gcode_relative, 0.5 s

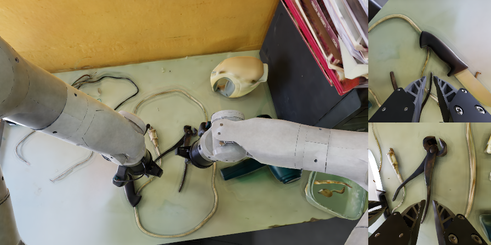R 310 -20 40, -1 34 -94, 7 -94 -34, 18. L 276 110 48, -4 -5 -100, 41 91 -7, 17. Camera 112 -20 799, 40 4 -91, 9 -100 0

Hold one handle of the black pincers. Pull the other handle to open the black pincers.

T1 G91 G1 X0.3 Y-5.5 Z29.7 A0.0 B0.0 C0.0 S18.0
T2 G91 G1 X0.7 Y0.9 Z29.7 A0.0 B0.0 C0.0 S17.6
